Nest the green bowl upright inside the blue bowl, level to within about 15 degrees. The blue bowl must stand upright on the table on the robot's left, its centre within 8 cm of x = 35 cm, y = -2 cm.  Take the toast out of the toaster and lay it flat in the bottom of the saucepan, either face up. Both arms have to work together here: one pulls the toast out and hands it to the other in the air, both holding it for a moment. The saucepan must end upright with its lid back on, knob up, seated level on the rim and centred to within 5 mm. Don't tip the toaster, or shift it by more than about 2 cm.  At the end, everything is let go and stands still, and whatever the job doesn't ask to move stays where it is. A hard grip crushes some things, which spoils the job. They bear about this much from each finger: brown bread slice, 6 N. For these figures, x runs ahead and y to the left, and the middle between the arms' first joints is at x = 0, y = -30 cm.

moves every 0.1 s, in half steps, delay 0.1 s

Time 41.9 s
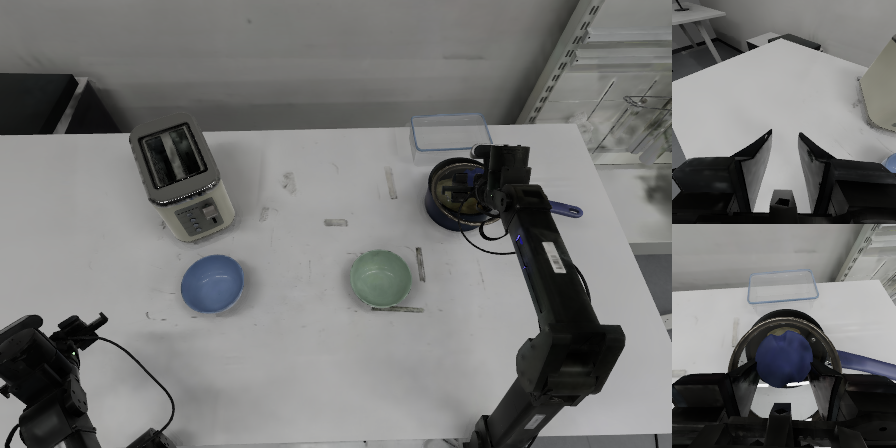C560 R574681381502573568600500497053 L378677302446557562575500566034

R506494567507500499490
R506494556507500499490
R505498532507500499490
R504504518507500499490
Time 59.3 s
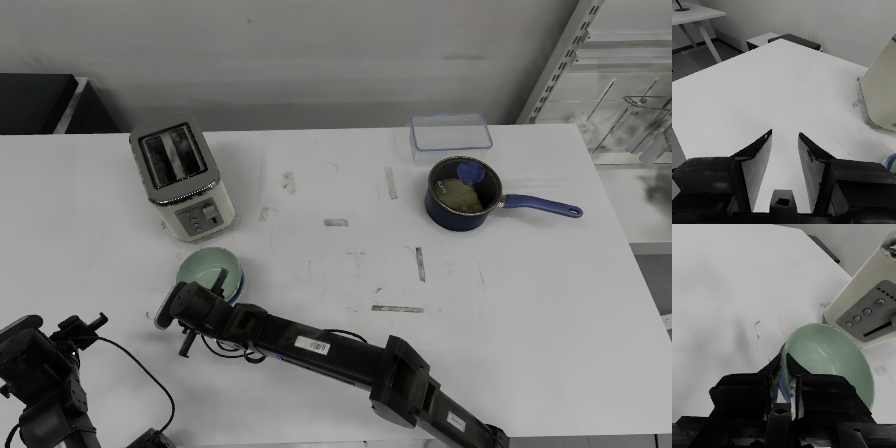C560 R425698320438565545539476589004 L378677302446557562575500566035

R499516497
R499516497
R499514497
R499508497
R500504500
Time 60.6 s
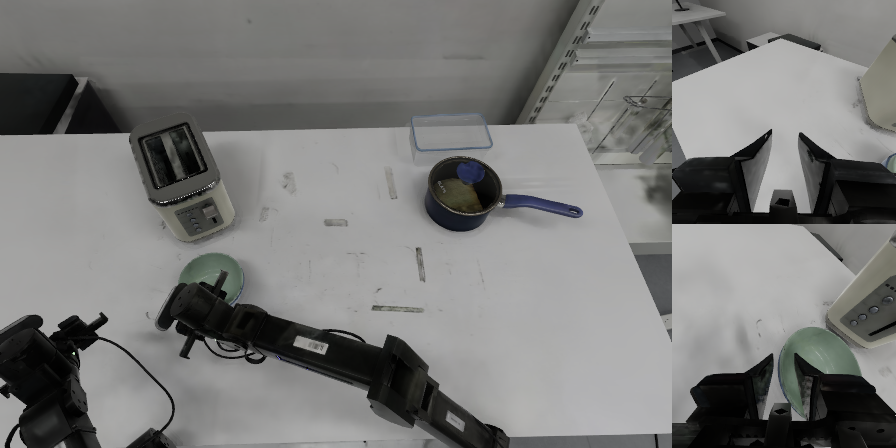C560 R425700320438566544538477589025 L378677302446557562575500566035

hold
R522464485500500500535
R542428470499500502535
R552400460501500503522
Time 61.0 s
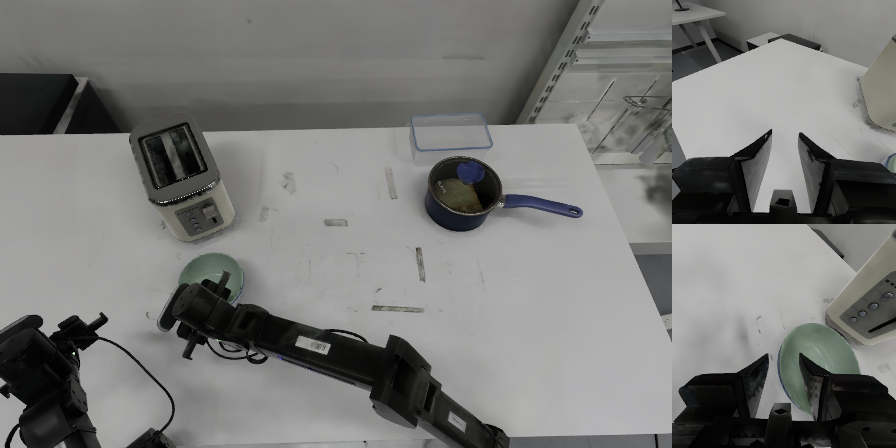C560 R430692317438566543538477590058 L378677302446557562575500566035

R553396458501500503505
R557412459
R560416458
R540448474
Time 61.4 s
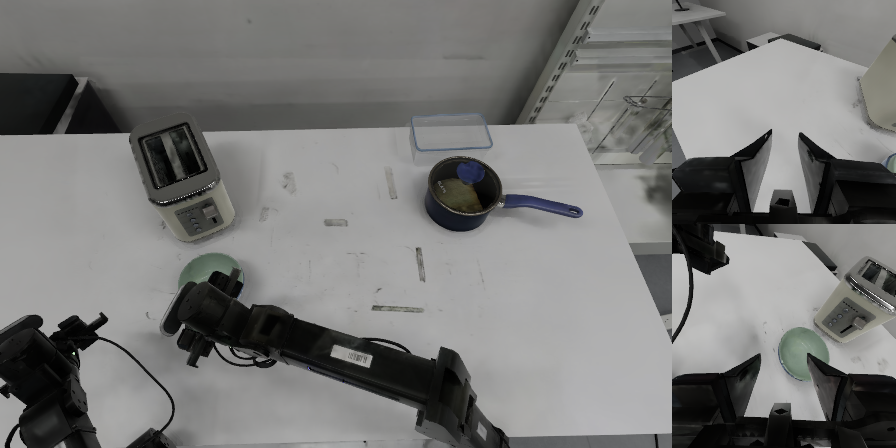C560 R438676310438565543538477590060 L378677302446557562575500566035

R517480489
R505500498
hold
hold
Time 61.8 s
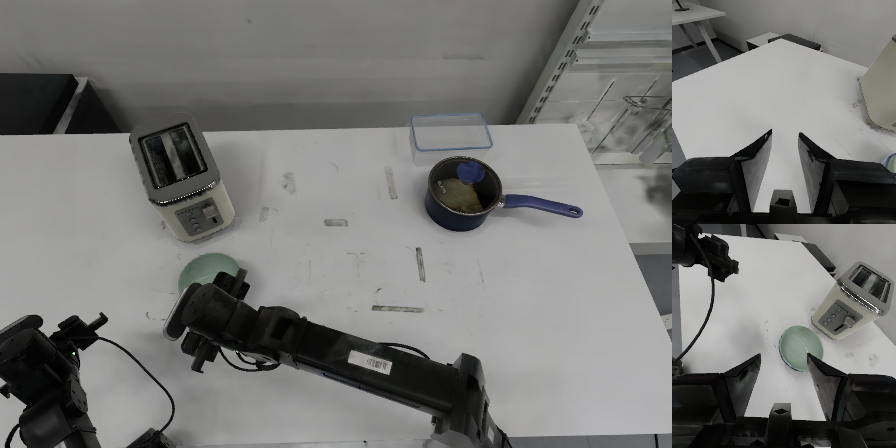C560 R440673308438566543538477590060 L378677302446557562575500566035

hold
hold
hold
hold
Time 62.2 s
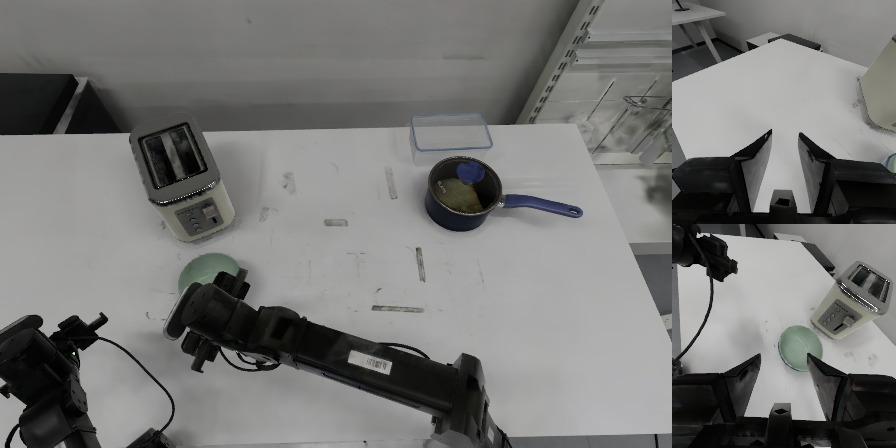C560 R440673309438566543538477590060 L378677302446557562575500566035

hold
hold
hold
hold
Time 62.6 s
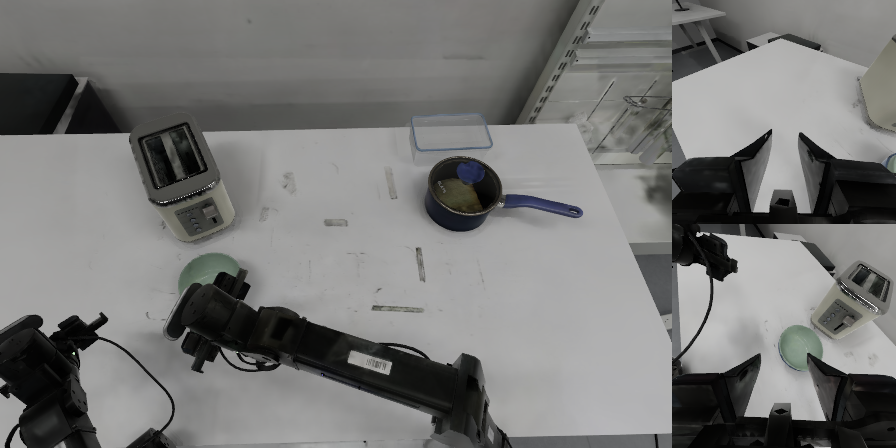C560 R440673308438566543538477590060 L378677302446557562575500566035

hold
hold
hold
hold
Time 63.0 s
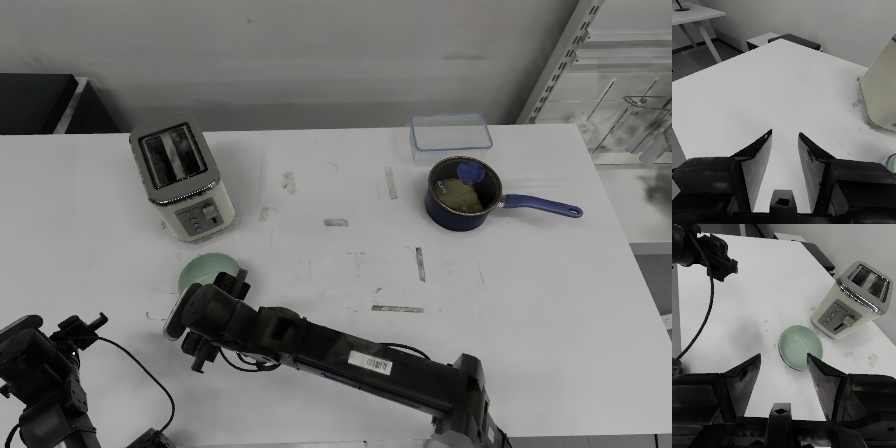C560 R440673308438566543538477590060 L378677302446557562575500566035

done
